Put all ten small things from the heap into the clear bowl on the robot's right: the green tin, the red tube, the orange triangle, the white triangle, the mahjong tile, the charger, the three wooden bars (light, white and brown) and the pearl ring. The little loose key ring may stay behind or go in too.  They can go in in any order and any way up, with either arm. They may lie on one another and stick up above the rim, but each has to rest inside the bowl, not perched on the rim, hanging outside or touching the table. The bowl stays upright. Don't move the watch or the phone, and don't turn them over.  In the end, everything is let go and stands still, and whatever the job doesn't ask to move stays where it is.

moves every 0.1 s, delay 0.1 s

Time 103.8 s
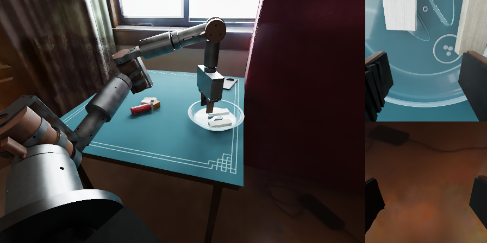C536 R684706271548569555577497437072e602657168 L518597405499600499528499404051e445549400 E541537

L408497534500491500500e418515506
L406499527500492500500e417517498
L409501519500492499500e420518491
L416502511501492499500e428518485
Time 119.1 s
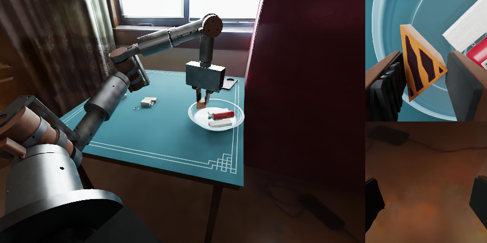C536 R684706271548569555577497437072e602657168 L519597413500600500585500447030e447547400 E541537

L499511500
L499510500
L500509500
L500508500
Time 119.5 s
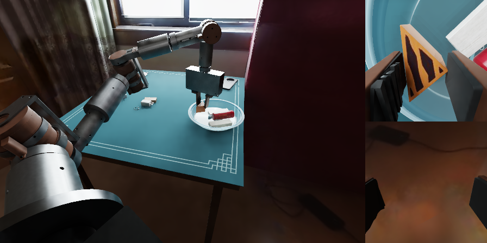C536 R684706271548569555577497437072e602657168 L519601413500600500585500447030e446549401 E541537

L499505500
L499504500
L500505500
L500504500501500500514
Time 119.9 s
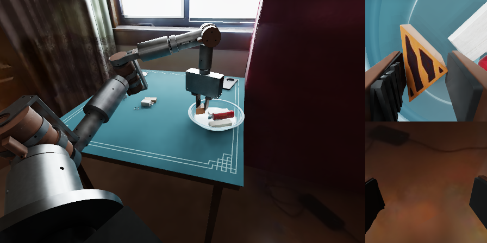C536 R684706271548569555577497437072e602657168 L519603413500600500585500447030e446550401 E541537

L500501501501500500507
hold
hold
hold
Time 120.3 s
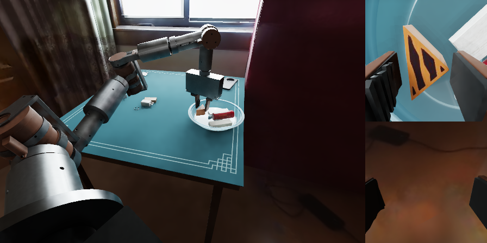C536 R684706271548569555577497437072e602657168 L519604413500600501585501447038e446551401 E541537

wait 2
L500494500
L500488500
L500486500
L500490499
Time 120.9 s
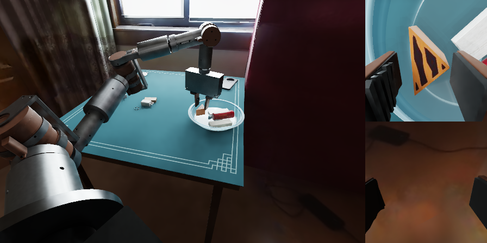C536 R684706271548569555577497437072e602657168 L518601414499600501585501447037e446549401 E541537

L500494500500500499534
L500496500500500500534
L501498500500500500515
hold
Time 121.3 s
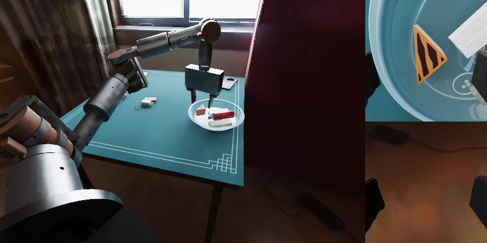C536 R684706271548569555577497437072e602657168 L518599414499600501585501448071e445548401 E541537

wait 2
L489498510500497500500e491501502
L458495536500488500500e467505507
L420494562501479499500e439510509
L392495570500473499500e421515506
